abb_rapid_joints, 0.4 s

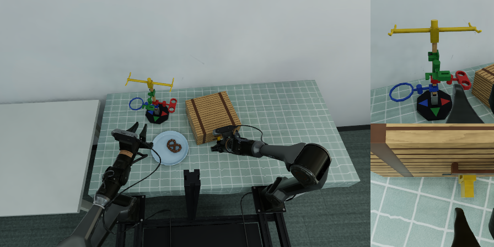R joints 45 86 -34 -40 23 63, 245 -130 63, 49 10 -87, 19 -98 0, 26. L joints -18 42 -18 -4 -10 4, 257 211 259, 94 -31 -14, -32 -95 -5, 29. Camera -155 49 981, 50 -1 -87, -7 -100 -2
T_ROB_R: MoveAbsJ [45.4,86.2,-33.5,-40.3,23.2,63.3], vmax, fine, tool0;
T_ROB_R: g_MoveTo 26.0;
T_ROB_L: MoveAbsJ [-17.7,42.2,-17.8,-4.1,-10.1,4.2], vmax, fine, tool0;
T_ROB_L: g_MoveTo 29.2;

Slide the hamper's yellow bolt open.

T_ROB_R: MoveAbsJ [42.8,93.9,-34.4,-52.8,17.4,74.3], vmax, fine, tool0;
T_ROB_R: g_MoveTo 27.0;
T_ROB_L: g_MoveTo 30.3;
